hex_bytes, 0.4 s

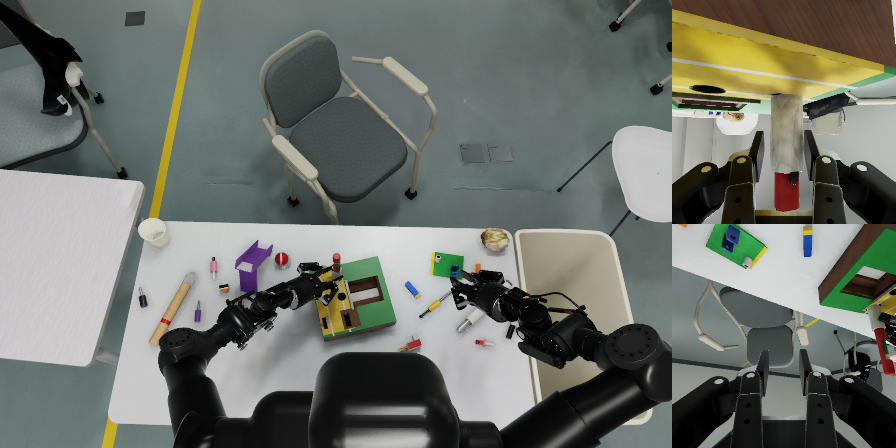R 301 1111 348, -35 72 60, -86 1 -51, 30. L -7 1273 413, 69 49 53, -61 0 80, 37. Camera 1372, 0 91 41, 100 0 0

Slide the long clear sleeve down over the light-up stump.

800800800800800800A817F38295D36FF93483291F
